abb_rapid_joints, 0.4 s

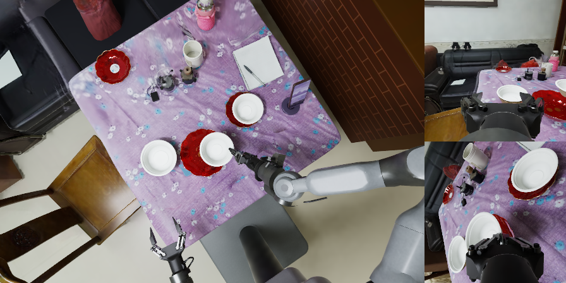R joints 33 34 -104 118 165 36 16, 508 -151 124, 66 24 -71, -47 -61 -64, 7. L joints 97 -74 -34 -129 -12 18 1, 420 215 200, 96 -13 -26, -14 -99 1, 89. Camera 502 -59 1148, 7 -5 -100, -55 -84 0
T_ROB_R: MoveAbsJ [33.3,34.0,-103.8,117.6,164.8,35.7,16.1], vmax, fine, tool0;
T_ROB_R: g_MoveTo 7.4;
T_ROB_L: MoveAbsJ [97.2,-74.1,-33.8,-129.3,-11.8,17.7,0.6], vmax, fine, tool0;
T_ROB_L: g_MoveTo 89.4;

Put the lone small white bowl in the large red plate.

T_ROB_R: MoveAbsJ [19.6,43.6,-92.4,108.9,163.8,39.8,18.3], vmax, fine, tool0;
T_ROB_R: g_MoveTo 0.0;
